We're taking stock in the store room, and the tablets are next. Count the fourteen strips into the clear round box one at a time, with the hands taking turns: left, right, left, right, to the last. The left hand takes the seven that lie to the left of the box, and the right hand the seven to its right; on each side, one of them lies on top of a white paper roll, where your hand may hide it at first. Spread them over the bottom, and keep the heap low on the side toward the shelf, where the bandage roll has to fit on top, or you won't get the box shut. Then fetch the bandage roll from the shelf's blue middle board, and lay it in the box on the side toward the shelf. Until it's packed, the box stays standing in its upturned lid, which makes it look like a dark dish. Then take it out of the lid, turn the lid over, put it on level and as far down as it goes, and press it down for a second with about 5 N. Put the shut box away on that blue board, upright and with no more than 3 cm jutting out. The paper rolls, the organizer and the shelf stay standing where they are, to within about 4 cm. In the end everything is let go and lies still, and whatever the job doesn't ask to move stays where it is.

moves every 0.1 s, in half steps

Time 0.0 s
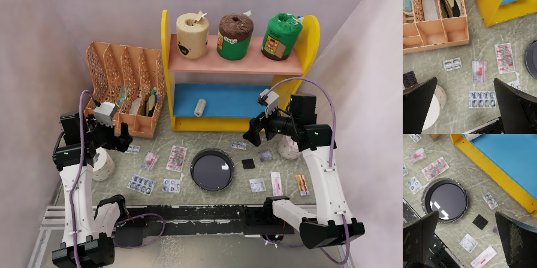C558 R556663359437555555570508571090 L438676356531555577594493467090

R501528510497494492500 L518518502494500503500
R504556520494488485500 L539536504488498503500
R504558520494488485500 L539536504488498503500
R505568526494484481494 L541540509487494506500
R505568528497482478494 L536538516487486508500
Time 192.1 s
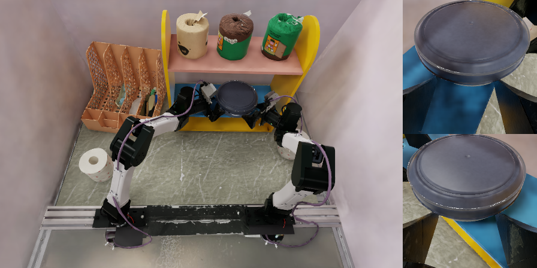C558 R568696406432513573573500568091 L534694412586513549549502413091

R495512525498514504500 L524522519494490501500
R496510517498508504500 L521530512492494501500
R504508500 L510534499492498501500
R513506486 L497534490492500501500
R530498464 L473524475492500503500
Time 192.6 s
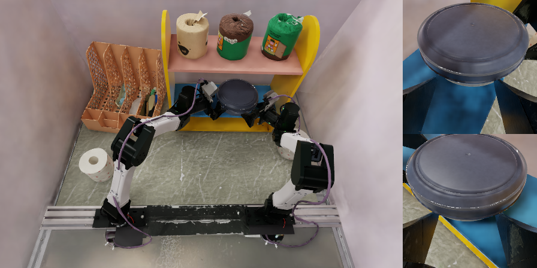C558 R568696407435513575576501565091 L534695413585513552552501415091

R544490443 L451514459492500503500
R540488441 L453496461
R537486433 L443470462
R529498434496494500500 L444472466
R530510430492494501500 L445488460500506498500
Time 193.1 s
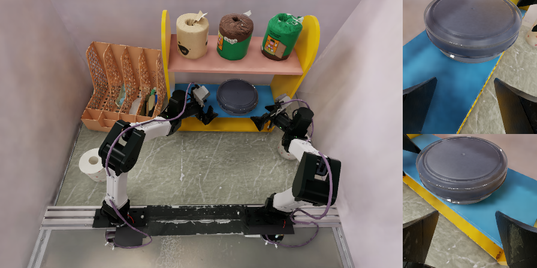C558 R578690399438511577578499563091 L524694406583515553554500416091

R529512436492494503500 L456490465500506498500
R514516448494492503500 L473490471502508498500
R507520455492492503500 L481490474502508498500
R503520459492492503500 L485492478500508498500
R504516463492494503500 L486494480500508498500
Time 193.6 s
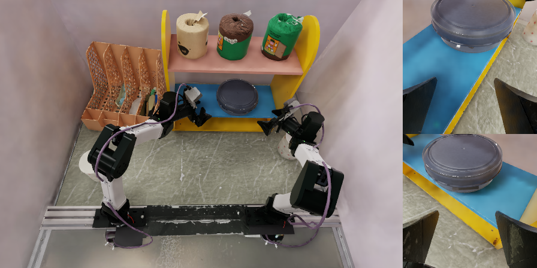C558 R583689393437511577578499563091 L518691403583515553554499416091

R504512465494494503500 L486494482500506498500
R502514468494494503500 L488498481500506500500
R503516470494494503500 L490500481498506500500
R503514471494496503500 L490498481500506500500
R501514474494496503500 L490502483498506500500
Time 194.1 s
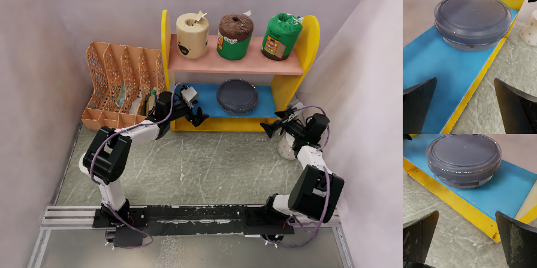C558 R585687389437512577577499563091 L514688401584513553554500416091

R497514478494496503500 L494508485498506500500
R494516483496496504500 L499510490498506500500
R492518487496496504500 L503512490496506502500
R495516489496496504500 L503512492496506500500
R495516489496496502500 L503512492496506500500
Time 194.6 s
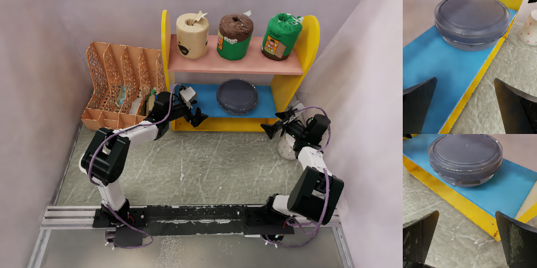C558 R585688388437512576577500564091 L514688400584513553553500415091

R495514491 L501512492498506502500
R497510494 L501512494
R498508496 L500510496
R500504498 L500508500
R500504500 L500508500
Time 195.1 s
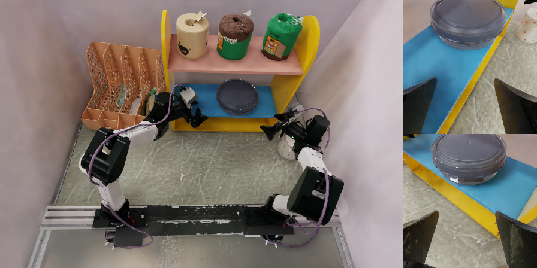C558 R585689387435512575576501565091 L514688399585513550551499414091

L498508502
L498508502
L500506502
L500506500
L500504500
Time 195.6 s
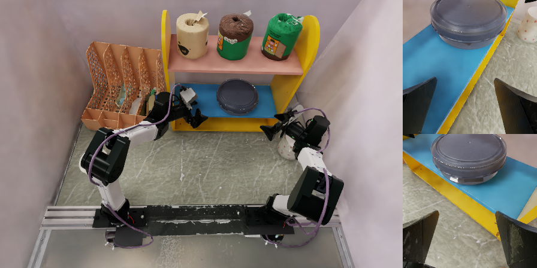C558 R585689387435512575576501565091 L514689399585514550551500414091

hold
hold
hold
hold
hold
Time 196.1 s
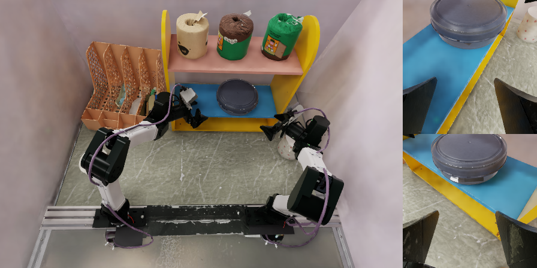C558 R585689387435512575576501565091 L514689399585514550551500414091

hold
hold
hold
hold
hold
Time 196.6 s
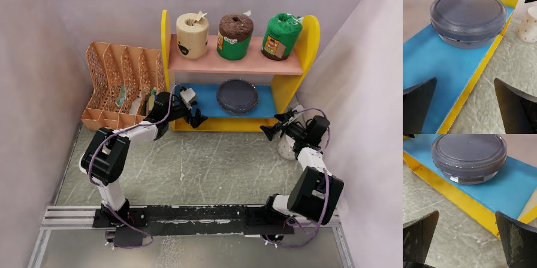C558 R585689387435512575576501565091 L514689399585514550551500414091

hold
hold
hold
hold
hold
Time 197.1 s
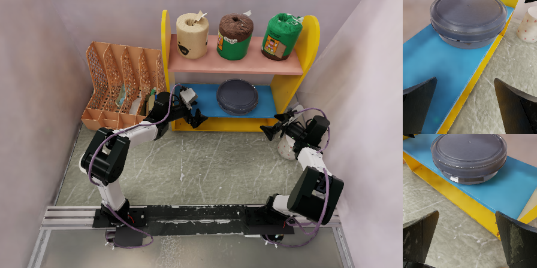C558 R585689387435512575576501565091 L514689399585514550551500414091

done
